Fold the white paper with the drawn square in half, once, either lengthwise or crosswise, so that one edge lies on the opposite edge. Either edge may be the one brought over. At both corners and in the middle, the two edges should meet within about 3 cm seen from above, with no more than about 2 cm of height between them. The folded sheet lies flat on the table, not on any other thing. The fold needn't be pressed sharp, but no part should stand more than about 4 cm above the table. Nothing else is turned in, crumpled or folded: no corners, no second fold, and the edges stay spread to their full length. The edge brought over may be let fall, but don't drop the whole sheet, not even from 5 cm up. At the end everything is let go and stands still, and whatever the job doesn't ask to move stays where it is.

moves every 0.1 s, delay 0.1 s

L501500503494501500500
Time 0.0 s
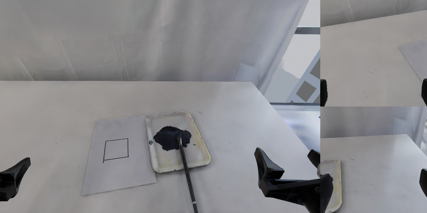C539 R561568293505518598600499495100 L410576294494537593599517500100

L503500506488502501500
L506498513481505502495
L509495518477508504495
L513496526475511506492
L515497531474514507494
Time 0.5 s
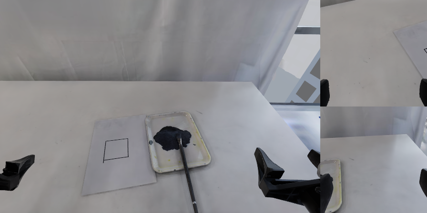C539 R561568293505518598600499495100 L412577298498557582598518490094

L518500537475516509490
L522502541476519510492
L526505546477520510489
L528508550478522511492
L530512553480523512487
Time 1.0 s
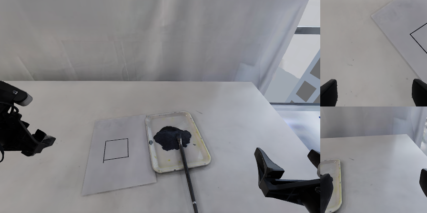C539 R561568293505518598600499495100 L421578314505583556589522460077

L532517555481524512490
L534519556484525512485
L535523557485526512489
L535526556486526511484
L535528555487526511489
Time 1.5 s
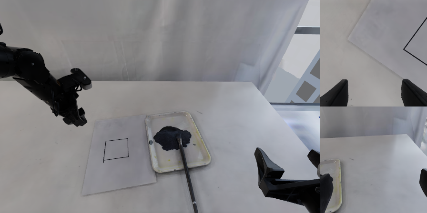C539 R561568293505518598600499495100 L436587341504596529562520424049

L534532553489526510483
L534534551490527510487
L529533543492525509492
L524529535493523508500
L516522523494518506500
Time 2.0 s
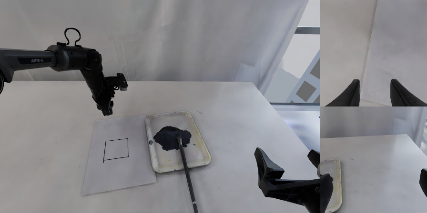C539 R561568293505518598600499495100 L449600361500598518532516407031

L511516515495513505500
L506509507497508503500
L504505503498505502500
L503501501499503501500
L502500500
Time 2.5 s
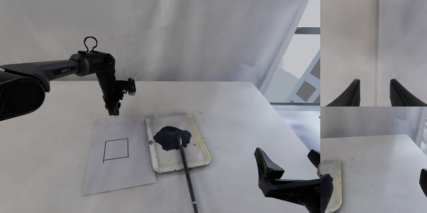C539 R561568293505518598600499495100 L452606367498599513518513402031

L502499499
hold
hold
L502500499
hold
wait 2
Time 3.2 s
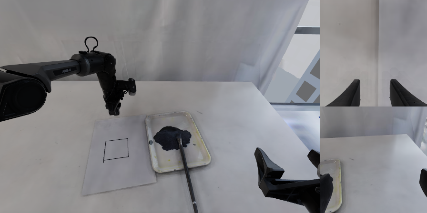C539 R561568293505518598600499495100 L453606367498599513517513402031

hold
L501502499498501500500
L501505499496501500500
L501507499495501500500
L500508498495500500500
L500509498496499499500
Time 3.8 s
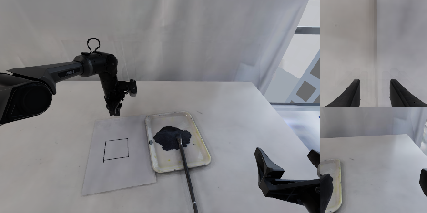C539 R561568293505518598600499495100 L453608367496599510515510402031

L501507498496499498500
L501507499497499498500
L502507499
L501507499
L501508500
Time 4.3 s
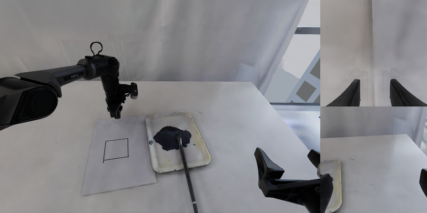C539 R561568293505518598600499495100 L453611366496600506514506401031

L501509500
L501509499
L500511500
L501511501
L501511501
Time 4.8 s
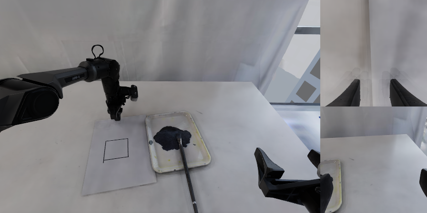C539 R561568293505518598600499495100 L453614366496600505514505401031

L501511500
L501511500
L501510500
L501511501
L501513501
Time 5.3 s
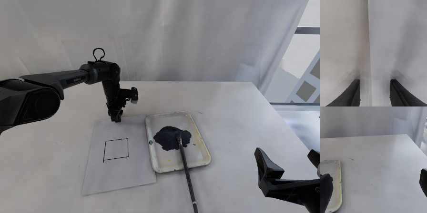C539 R561568293505518598600499495100 L453616366496600505514505401031

L500500500500500500500
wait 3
L499501502500499500469
L499502501500500500469
L500502501500500500485
L500502500500500500492
L499502500500500500492
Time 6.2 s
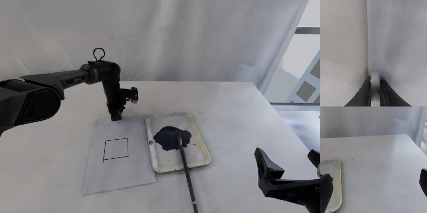C539 R561568293505518598600499495100 L453616366496600505514505401008

L499501500500500500492
L496497499502498498492
L493493498504497497492
L491481496507497498492
L489470496509498499492
L493453492514499500492
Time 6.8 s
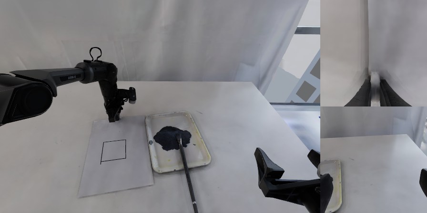C539 R561568293505518598600499495100 L451614364497600508515508401008

L496443486518499502492
L499441477518498502493
L504443469517499502493
L507451460515499501493
L507457455515499501493
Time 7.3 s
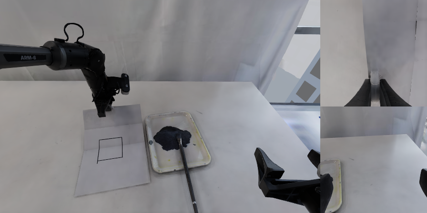C539 R561568293505518598600499495100 L449592355494596528515528405008

L508466449515499501493
L509473446516499501493
L510483443517499501493
L510490442517499501493
L511501443517499500493
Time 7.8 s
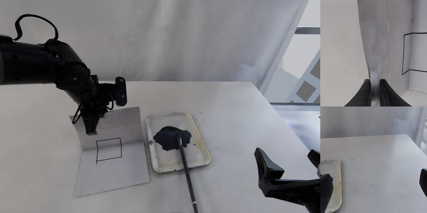C539 R561568293505518598600499495100 L453579328490587549512550414008

L511509443517499500493
L511519446517499500493
L509525449516498500493
L504527459514497500493
L502528468513497500492
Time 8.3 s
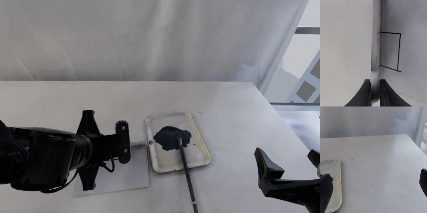C539 R561568293505518598600499495100 L458586307490575565509566425008

L500524479510498500492
L499519486508498500492
L497512492505498500493
L496507496503498500492
L496503498
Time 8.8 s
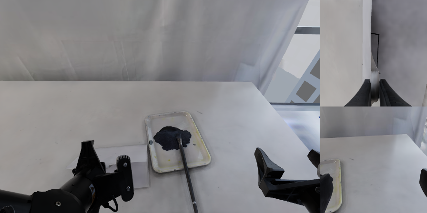C539 R561568293505518598600499495100 L459595299490569572511573432008

L495501500
L495501500
L495500501
L495500501
L495500500
L495500500
L495500501
L494501501
L494501501
L494501501
L495500501
L495500500
L496500501
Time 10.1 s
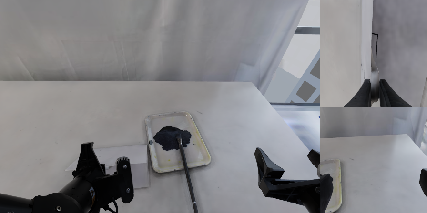C539 R561568293505518598600499495100 L459595298490568572511573433008

L496500500
L496500500
L496500500
L496500500
L496500500
L497500500
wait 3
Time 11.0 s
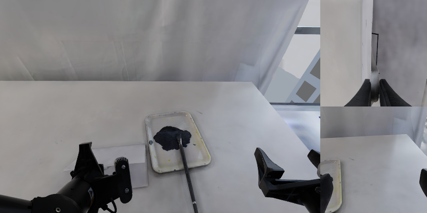C539 R561568293505518598600499495100 L458595298488568573511574433008

hold
L500500501501500501523
L500500500500500501523
L500500500500500500515
hold
hold
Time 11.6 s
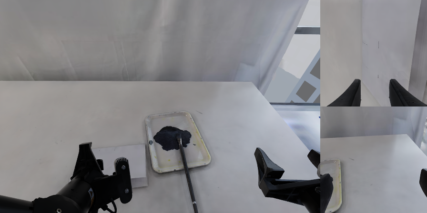C539 R561568293505518598600499495100 L458596298488567573511574434029

hold
L501496496500500500520
L501492493500500500520
L496483488500500500509
L491475485
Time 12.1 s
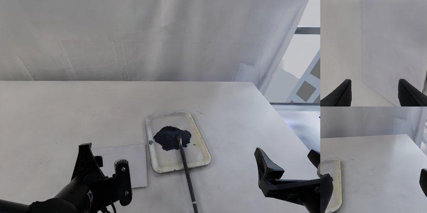C539 R561568293505518598600499495100 L458594297488566574510575434049

L485473486
L480474489499500501500
L481480493
L484486495
L490493496
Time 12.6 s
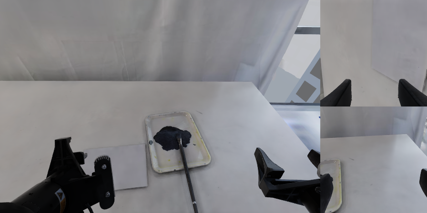C539 R561568293505518598600499495100 L451583293489566574510575435049

L494496497
L497499498
L498500498
L499500498
L499500498
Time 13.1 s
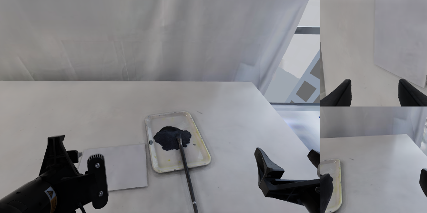C539 R561568293505518598600499495100 L450583293488566574509575435049

L499500498
L499500498
L499500498
hold
hold
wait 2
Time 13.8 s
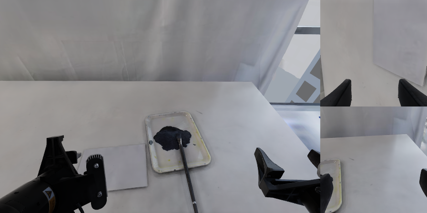C539 R561568293505518598600499495100 L450583293488567574509575434049

hold
hold
hold
hold
hold
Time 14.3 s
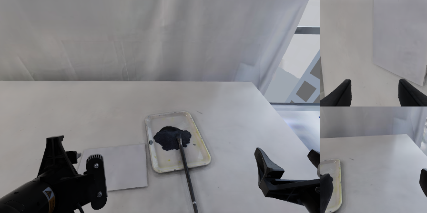C539 R561568293505518598600499495100 L450583293488567574509574434049

hold
hold
hold
hold
hold
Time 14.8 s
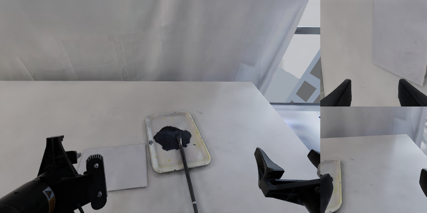C539 R561568293505518598600499495100 L450583293488567574509574434049

hold
hold
hold
hold
hold
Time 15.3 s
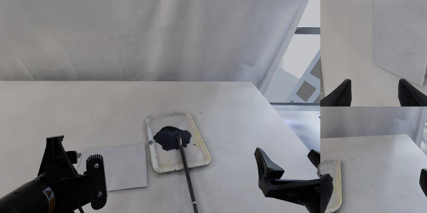C539 R561568293505518598600499495100 L450583293488567574509574434049

done
